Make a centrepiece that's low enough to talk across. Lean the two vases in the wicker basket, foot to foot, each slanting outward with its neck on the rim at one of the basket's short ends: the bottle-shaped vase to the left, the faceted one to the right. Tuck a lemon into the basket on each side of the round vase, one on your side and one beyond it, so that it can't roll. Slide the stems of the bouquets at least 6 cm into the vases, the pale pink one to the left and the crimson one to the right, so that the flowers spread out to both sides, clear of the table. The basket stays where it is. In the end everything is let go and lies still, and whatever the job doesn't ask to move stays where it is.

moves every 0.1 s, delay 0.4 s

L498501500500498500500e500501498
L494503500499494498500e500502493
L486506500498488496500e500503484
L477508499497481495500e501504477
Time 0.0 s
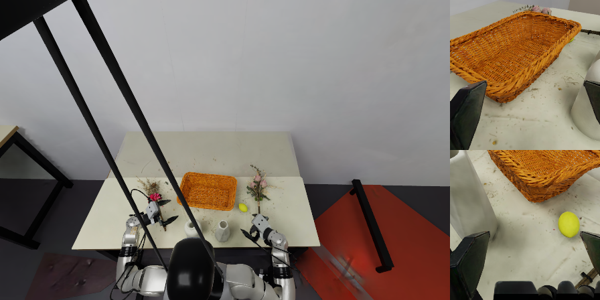C550 R529726336437550560565492575082e554712263 L446722349583521552553500415082e413719281

L469510497496475494500e502504469
L460512493494470494500e503502463
L452512488493466496500e503498459
L445513481492463498500e505494456
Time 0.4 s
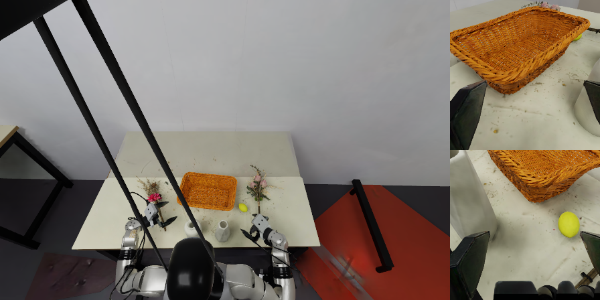C550 R529726336437550560565492575082e554712263 L443725349578522559561497421082e413720277

L440513474491462501500e506489455
L439511468491463504500e507485456
L440508463490464506500e508481459
L445504459490467508500e509479463
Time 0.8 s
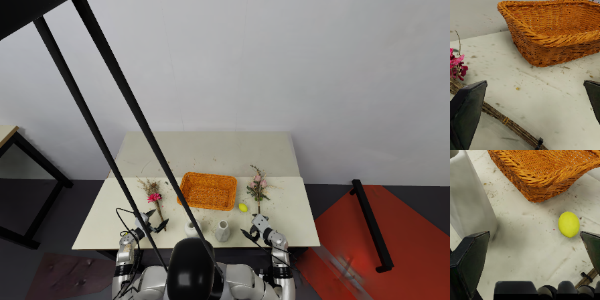C550 R529726336437550560565492575082e554712263 L428732344552525582586487450082e415720264

L451501459490471508500e510479468
L459498463492476509500e509480474
L469497469493481507500e507483481
L480496479496488505500e505488487
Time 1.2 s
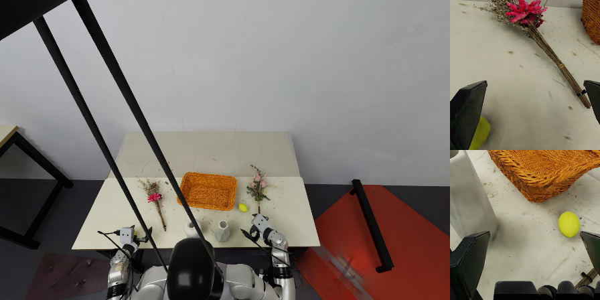C550 R529726336437550560565492575082e554712263 L407737331510539592599488494082e418715249

L490497489498494502500e503494494
L495499495499497501500
L498500496
L498501496
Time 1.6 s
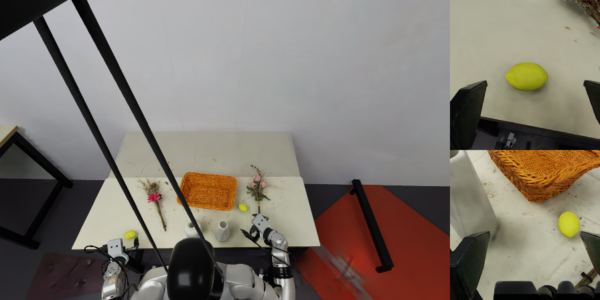C550 R529726336437550560565492575082e554712263 L395737319482548586598498522082e421709240

L498501496
L498501496
L498501497
L499501498
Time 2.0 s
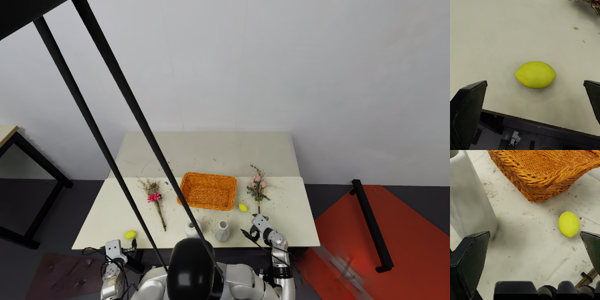C550 R529726336437550560565492575082e554712263 L393737318479548585597499525082e421708239

hold
hold
hold
hold
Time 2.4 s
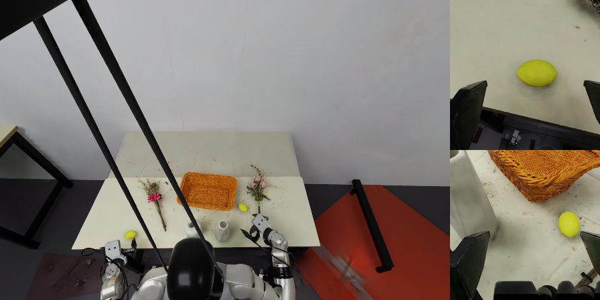C550 R529726336437550560565492575082e554712263 L393737317478548585597499525082e422708239

R494502495500499501500 L500507504500501500494
R487504489500498503500 L501514508500502500494
R480506484501497504500 L501522514
R477506483502496505500 L501526517499503501500
R478506484502496504500 L500527521499504501500
R480505486502496504500 L499528522499503501500
R483504488501496503500 L498522522
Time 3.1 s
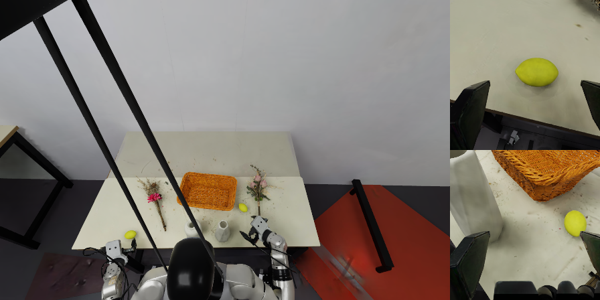C550 R526727333435549559565495576082e552713261 L393740318479548585597498525077e421710240

R485503489501497503500 L498518520
R487503491501497503500 L498512515498502502500
R489503492501497503500 L499508511
R490502493501498502500 L500503507500502502461
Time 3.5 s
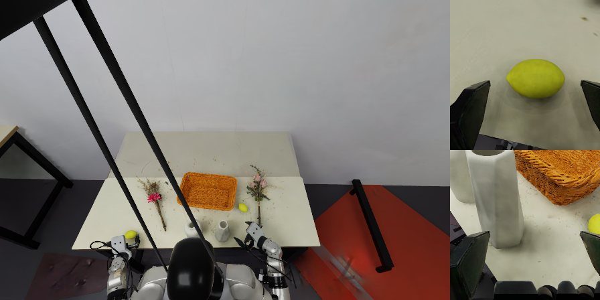C550 R520730328431544557563497578082e549715256 L392748326481548586597497523076e419716247

R491502493 L501500505500501501461
R491502494500498502500 L501499504501501501475
R492502495500498503500 L502498504501501501485
R492502495500499504500 L502496504501502501485
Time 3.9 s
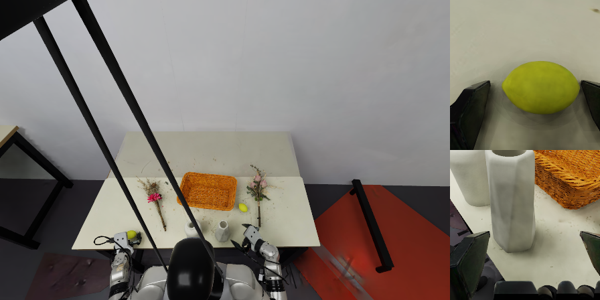C550 R517730325428541557561498579082e547716253 L391753330481550585597498523070e418718252

R493503494499499504500 L502494503500502501485
R494502495 L505486505501503499490
R496501497 L507478507501503497490
R497501498 L514470512502505493490
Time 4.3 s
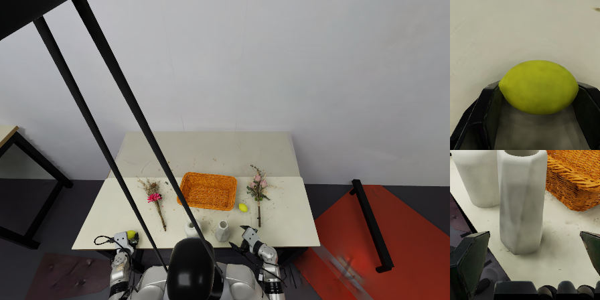C550 R515731324427539556560499580082e545716252 L391753330481550585597498523053e418718252

R497501498 L519466515503506489490
R497501498 L516474512502505491490
R497500498e503495498 L519478513502505491490
R498500498e503495498 L524477518502506490490
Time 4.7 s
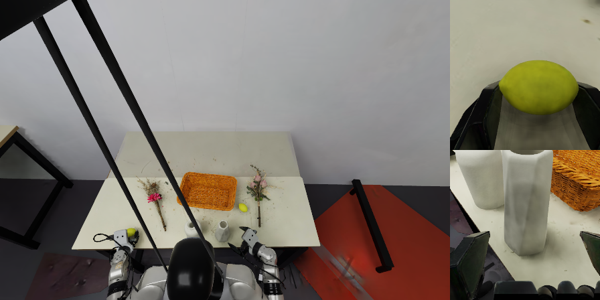C550 R514731323426537556560501580082e544716251 L393748332484549585598497520053e417717253

L526476519503507490490
R499499501 L529480519502506492490
R499499500 L532484520501504494490
L536485522501504495490
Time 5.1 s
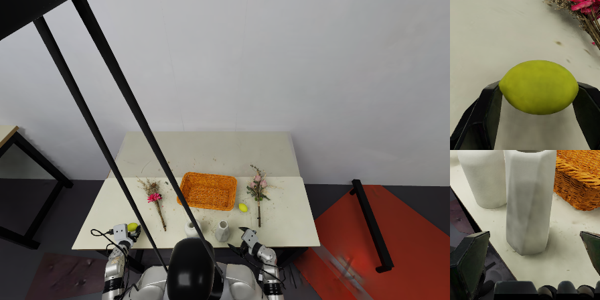C550 R513732322426538555560501580082e545716251 L398740336494549587598486514053e414715255

L537489521500503497490
L538492521
L539493522
L531497515
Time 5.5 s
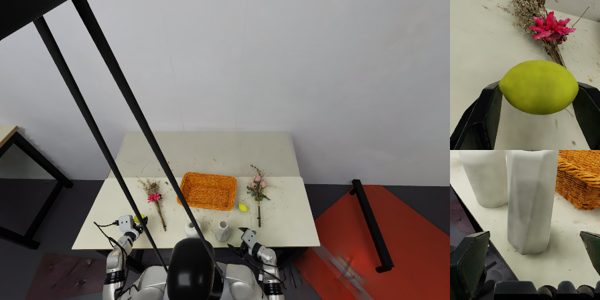C550 R513732322425538555560502580082e545715251 L407733344503546589597477509053e412716261

L531497515
L533496518
L539493522
L531497516
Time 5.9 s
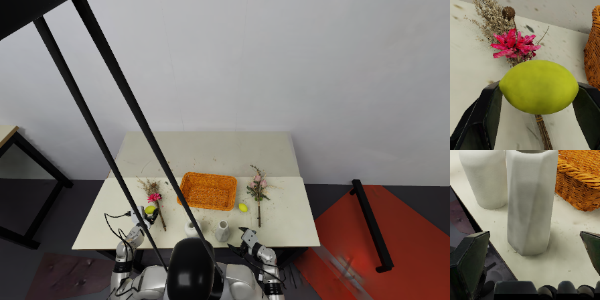C550 R513731322425537555559501580082e545715251 L419730352505546589597475508053e413720271

L530498515497502500490
L532496518
L539494522
Re504495500 L530497516
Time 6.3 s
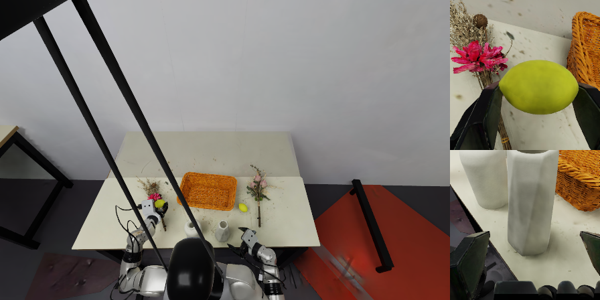C550 R513731322425538555559501580082e545715251 L429728359505545589597475507053e416722281

Re504495500 L530496517
L531494519
L537490524
L528493518
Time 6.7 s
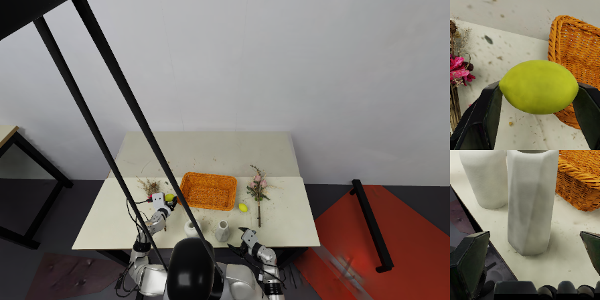C550 R513731322425538555559501580082e545715251 L439726365506547588596474507053e421723291

L528496519500501503490
L530496521500501504490
L534494524500502504490
L531504524498504507490
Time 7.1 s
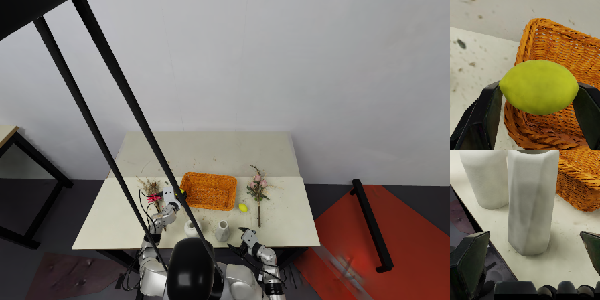C550 R513731322425538555559501581082e546714250 L450725372508548587596473506053e428723300

L529512525497506510490
L521510518498505508490
L515516516497507510490
L513520517495509512490
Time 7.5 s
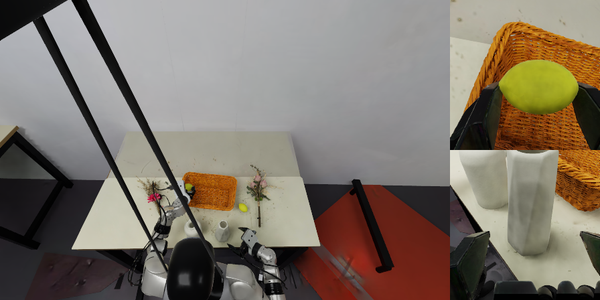C550 R513731322425538555559501580082e546714251 L459725379507551586597476506053e435720308

L511513514497508510490
L508513512498506509490
L508511513499506508490
L506505512500504507490
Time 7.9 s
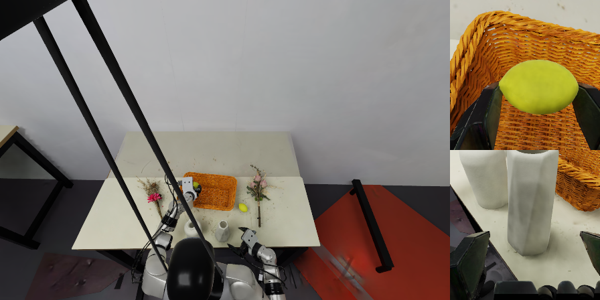C550 R513731322425538555559501580082e546714251 L465733385508557581599485501053e439716313

L506504511501504506490
L506502511502504505490
Re503496500 L506498510503503504490
Re504495500 L505496510503503503490
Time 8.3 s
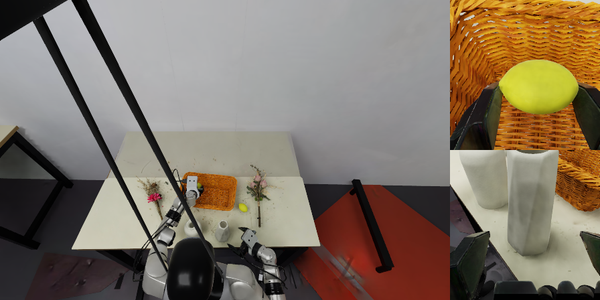C550 R513731322425538555559501580082e546714251 L467741388508564577600494495053e442712316

L506495510503503503490
L506493509503503503490
L505492509504502503490
L505492509504502502490
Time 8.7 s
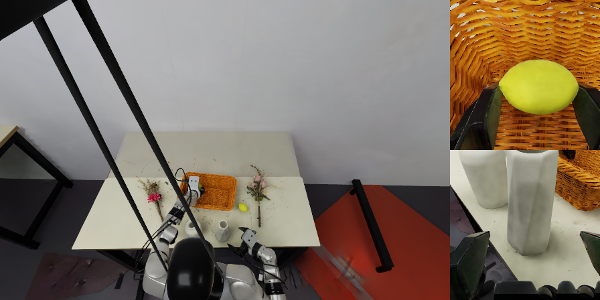C550 R513731322425538555559501580082e547713251 L467745390507566575600497493053e445710317

L505493510504502502490
L504493511504502502490
L505493511504502502490
L504493510504502502490
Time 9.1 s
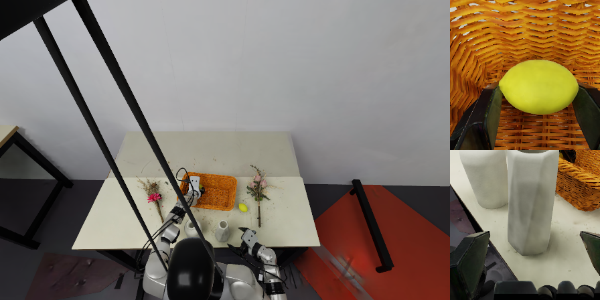C550 R513731322425538555559501580082e547713251 L467748391507567574600498492053e447709318

L504490509504502502490
L503490507504502503490
L504489505503502503490
L504489505503502503490
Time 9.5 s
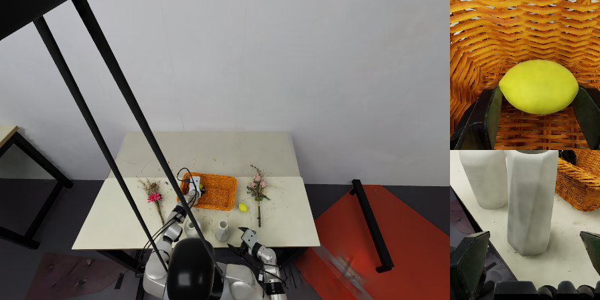C550 R513731322425537555559501580082e547713251 L468750392507567574600497492053e449707319

L504489504503503502490
L504489504503503502490
L504489505504502502490
L502493503
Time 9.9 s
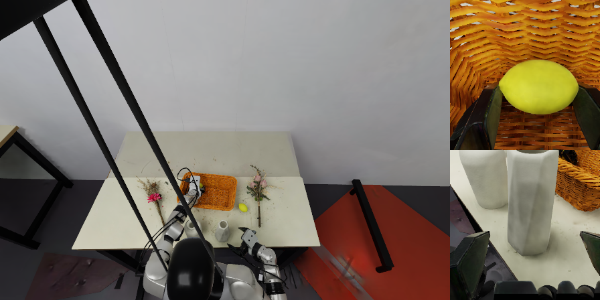C550 R513731322425538555559501580082e547713251 L468750393507566575600498493053e451706319

L501495503
L501497502
hold
hold
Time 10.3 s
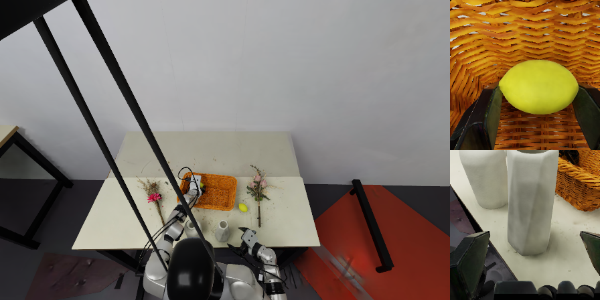C550 R513731322425538555559501580082e547713251 L469748394507565575600500491053e451705320

hold
hold
R494504504 L500500500500500500516
R489507507 L500500499499500500516
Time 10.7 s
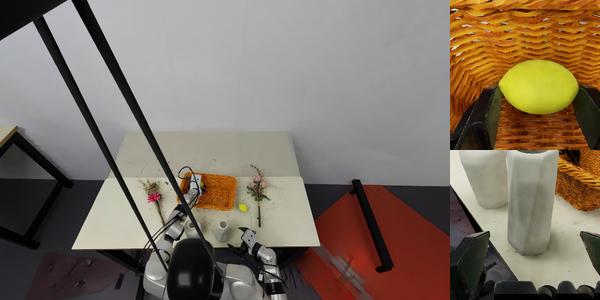C550 R513731322425538555559501580082e547713251 L468747394507564576600500491053e451705320

R482512511 L500500499499500500511
R479514513
R478515514 L500495497
R479514514 L500491495
R483512511 L502483489501501498500
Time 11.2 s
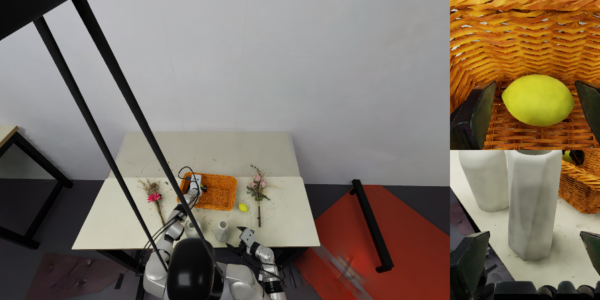C550 R511732324425537555559502580082e547714252 L469747394507564576600501491066e451705320

R487510508 L504479483501503498500
R493506505500500499463 L509471478505507497500
R496504503500500499463 L512466477508509497500
R498501502500500499476 L507467474511512496514
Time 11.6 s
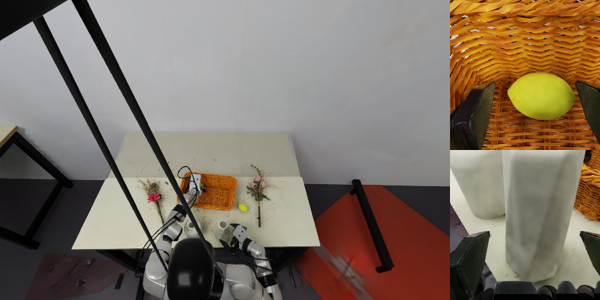C550 R503736328425536555559502580082e546719258 L468745393506564577600502491067e448707319

R498501501500500499486 L502470472512515495514
R499499501500500499486 L492477468512516494508
R499497500500500499486 L489482465511517492500
R499497500 L491486472508513492500
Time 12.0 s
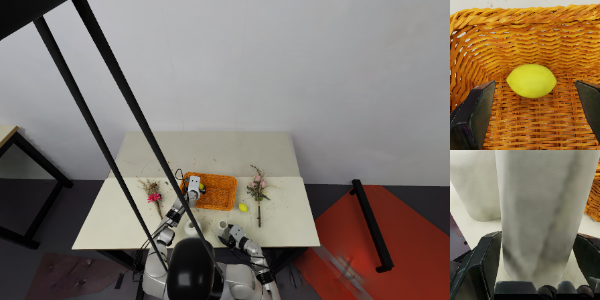C550 R501738330425537555560502580059e545721260 L469737387512559580599502484070e439712315

R500492501501500501490 L490484473509512492500
R501486503501501502490 L486486471509513491500
R501483503501501503490 L482488473508511493500
R500475505501502507490 L484485473509512492500
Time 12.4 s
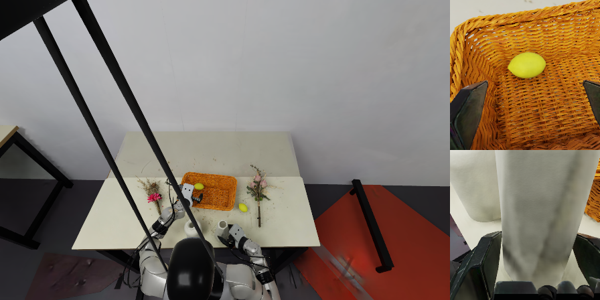C550 R501738330425538555560503580059e545721260 L465731376528548583594501467080e427717305

R502470507501504510490 L481484472510512492500
R502470507501504510490 L479488474509510493500
R502469508500505512490e505498507 L480482475511511492500
R503466510499506514490e505499509 L478482473512511493500
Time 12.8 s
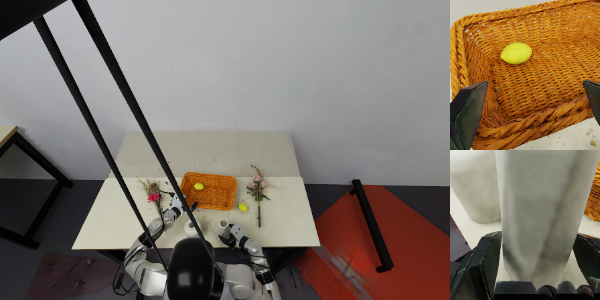C550 R502736330426538555561505579059e546720260 L461729365545539580588497452080e416717293

R503468509499505514490 L477485476511510494500
R504465510499506516490 L481486473510511496500
R505463510499507517490 L480490469508511498500
R504469508500505514490 L484494476505508500500
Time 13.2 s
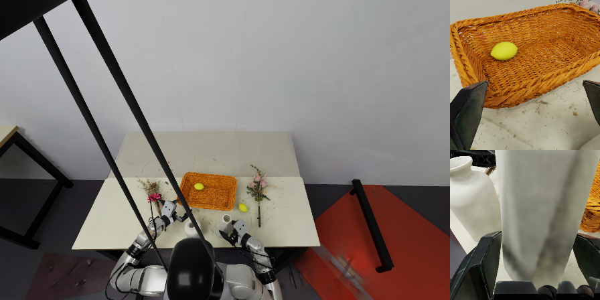C550 R503728333426531559566515574059e546720262 L456727354560528575579494439080e410715280

R504470509499506514490 L491497477503507503500
R505468512497508516490 L497504473499508507500
R504470519495511517490 L502510470495507509500
R502477523492511516490e504499526 L506508474495506510500
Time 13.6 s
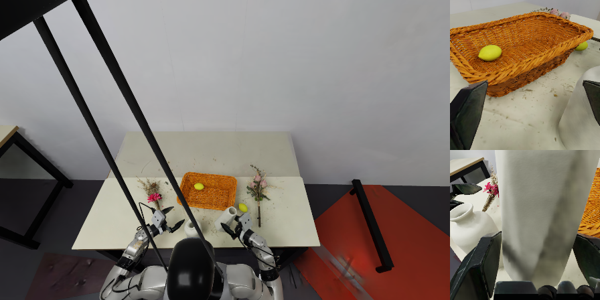C550 R505718336427521565568529567059e547721266 L451724343572518568569495428080e407711269

R499490531489512512490e503498532 L507508480495504509500
R496498535486513510490 L505509483495502509500
R494504539485514509490 L503508487496501507500
R494508540484514508490 L501508489496501506500
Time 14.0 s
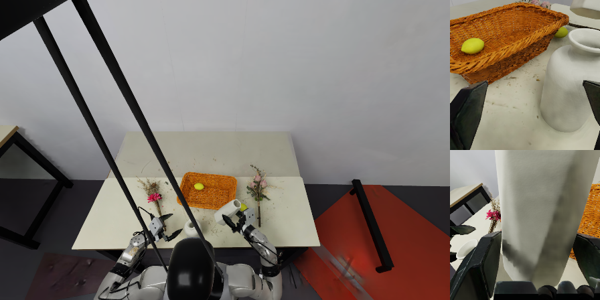C550 R506709342432514572570543557059e547722272 L452726334577524559562498421080e406707263

R495506527489509505490 L499506494497500504500
R495506528489509505490 L498506495497500504500
R495505532488511505490 L498506494496499504500
R495500527492509505490 L497506495497499503500
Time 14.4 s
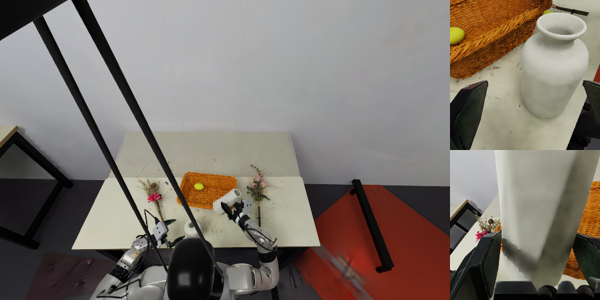C550 R505709354443521580573557537059e546722284 L455728328577533554557500418080e405703262

R496503526491510504490 L498505495497499503500
R495504529489511505490e475498529 L498506495497499503500
R493503532488515506490e468499532 L499507493496500504500
R497506527488517505490 L498507493496500504500
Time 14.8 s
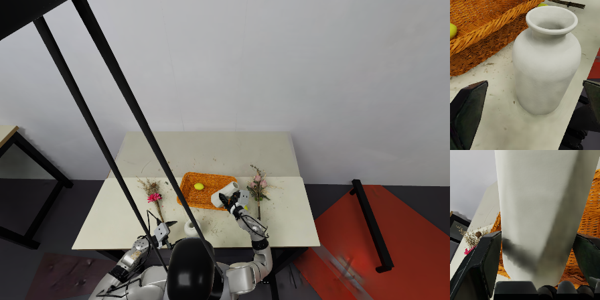C550 R503713364452532582574565518059e541722295 L456729326577537552556500417080e405702262

R502507518489519503490 L497505495497500503500
R500504512491519503490 L496504497498499502500
R499503508492519503490 L496504499
R499501507493520503490 L496504499
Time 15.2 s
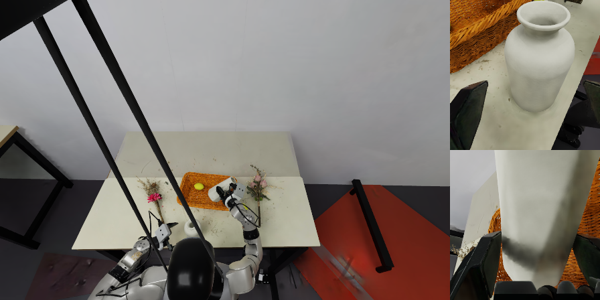C550 R500717372462543582571570497059e533722303 L457729325577539550555500416080e405701261

R498501507493520503490e471499509 L496504499e498492500
R497500507493520503490 L496504499498498501500e498492500
R499500506494520502490 L497502499
R502499506494519502490
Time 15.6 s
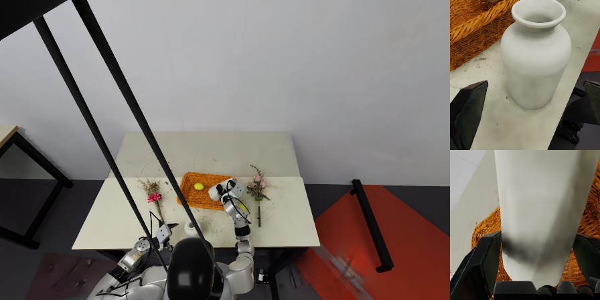C550 R501723375479556580565569469059e524723306 L458730324577541549554500416080e404701261

R499495505498512501490
R497493506499509500490
R497493506499509500490
R495493506499510501490
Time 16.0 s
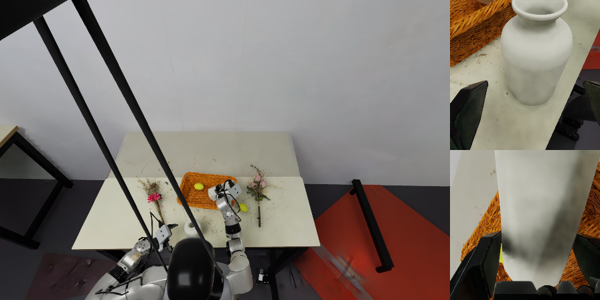C550 R501728376496566575552565445059e516722308 L457731324576542550555500416080e404699262

R496494506499511501490
R496494506498511500490
R496494506498511500490
R496491506501506499490e485491505
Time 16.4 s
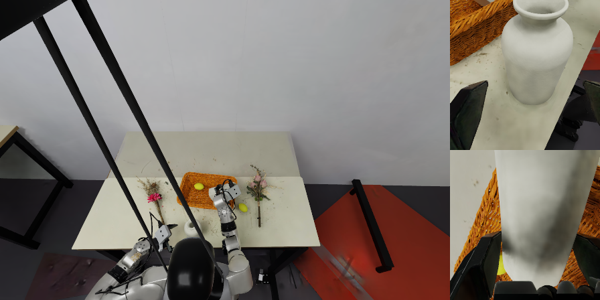C550 R501730376505572569542561433059e511721309 L457731324576542550556499417080e404699261

R497489505503502499490e489495503
R498485506505500498490
R497483507506499497490
R496483506506499498490
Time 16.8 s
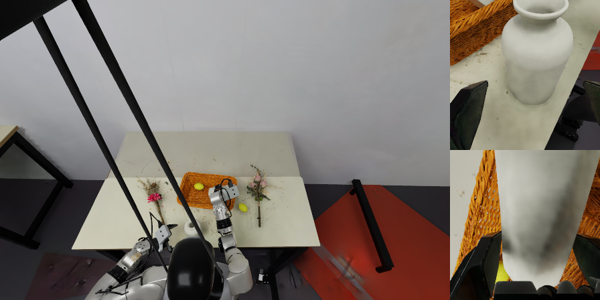C550 R501733376512577562531556423059e508719310 L457731324576542550556499417080e404699261

R495484506506498498490
R495487505505498499490
R496491504503498499490
R498495502
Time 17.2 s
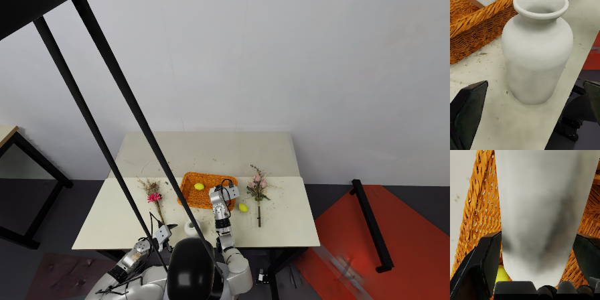C550 R501734376514578561529556422059e506719310 L456731324575542550556499417080e404699261

hold
hold
hold
R500503500 L506503503
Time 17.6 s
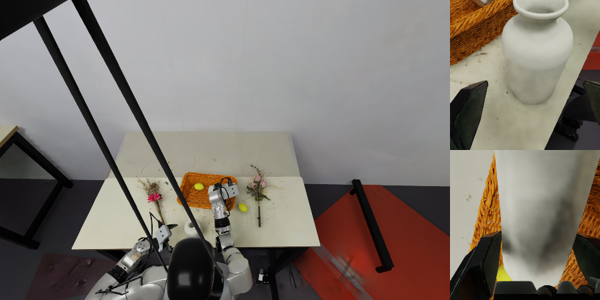C550 R500730378514575564530559425059e505718311 L456731324575542550556499417080e404699261

R500507500 L513507506
R500510500 L520513508
R500513499 L523518508
R500511499 L524520508
R501509499 L522521508497500502500
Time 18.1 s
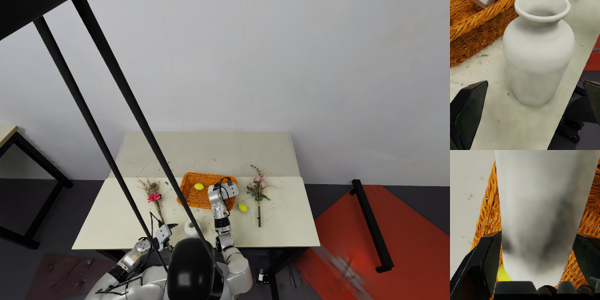C550 R500730378513575565531559426059e505718311 L458731325575541551556500417080e404700263

R501506499499501500516 L517517506498500502500
R501505499499501500516e493501497 L513515504498501503500
R500504498499501500512e492501497 L507510502
R502505498 L504505501
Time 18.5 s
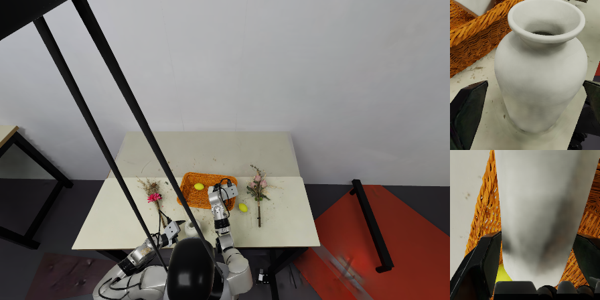C550 R500733378513575565531559426059e505719310 L466734330576540551556500417080e405707270

R503503498 L501503500500500501483
R502504498 L502500500501500501483
R501499494499499500500 L502498500501501500488
R502495492500499501500 L502496500501501500488
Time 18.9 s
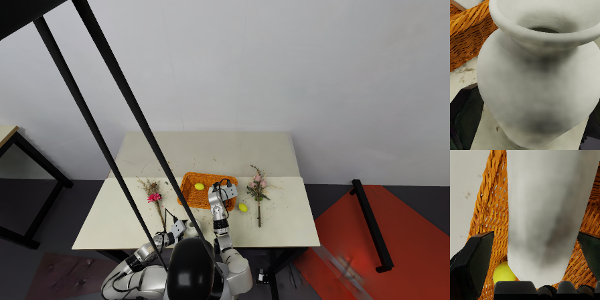C550 R499733378513574566531560426074e503719309 L470738331576542550555498417080e407712274

R502486488503496503500 L502489502501499499488
R502481485505494504500e496508490 L502482505502498497490
R503476483509491506500e497509489 L503471511502494493490
R505475483511489507500 L505462516504491489490
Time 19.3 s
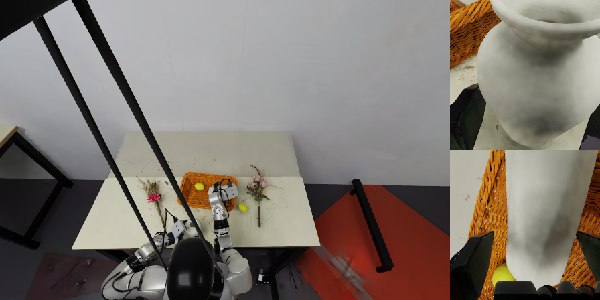C550 R501732377514574566531560426074e503719309 L469738331575543550556498417077e407712274

R510474486514487505500 L505458520504488486490
R512474489515486502500 L505458522505486483490
R515481492515486498507 L504458525505484482490
R517487494514487494507 L504458525505484482490e509510515
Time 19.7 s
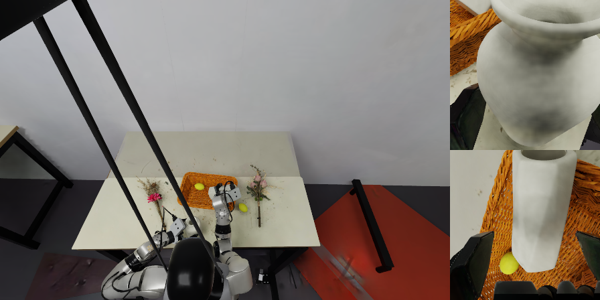C550 R502726373506569572532567433074e504722306 L469734334574541554560497420077e407712275

R517497493513486491500 L503459525504484483490e510510519
R516503492511485489500 L503461524503484483490
R515511491508484488500 L502469526501484483490
R516514490507483487500 L500477529499484485490
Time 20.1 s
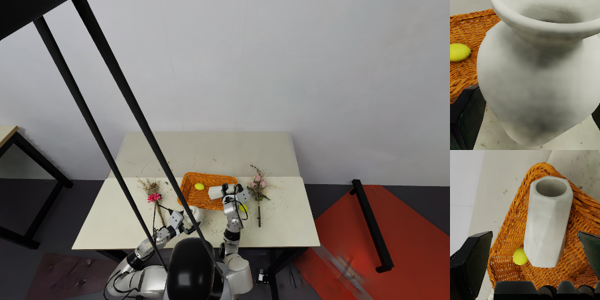C550 R509717370496556583540577450079e510725304 L470722342568526569573488432077e410715278

R516518489506483486500 L497490535495484486490
R517519489506484486500e525504475 L496497538492484487490
R517520489506485486500e522502475 L494503540491484487490
R521521489505487485500 L494506541490484488490
